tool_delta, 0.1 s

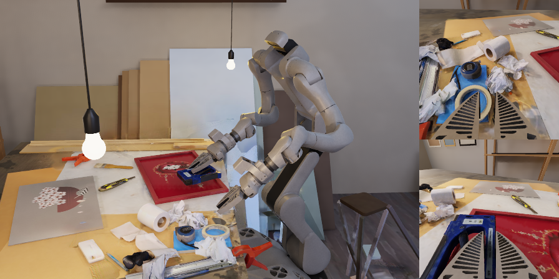R -78 765 1694, -77 47 -43, -49 -2 87, 22. L 43 755 1316, -72 70 -4, -6 0 100, 31. Camera 855, 0 34 94, 100 0 0

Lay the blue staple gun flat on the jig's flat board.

R499538503497500501478 L500500500500500500502
